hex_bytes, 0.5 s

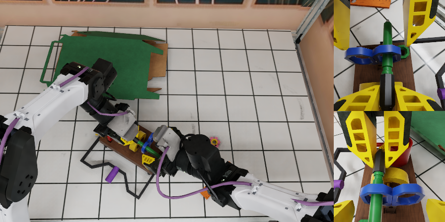R 1 739 255, -75 44 49, 53 -4 85, 69. L -60 739 279, 63 70 -35, -56 9 -82, 14. Camera 859, 4 90 44, 100 -5 0

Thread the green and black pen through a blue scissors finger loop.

76F78E7C77FE67F87E423800800800800800800FFF
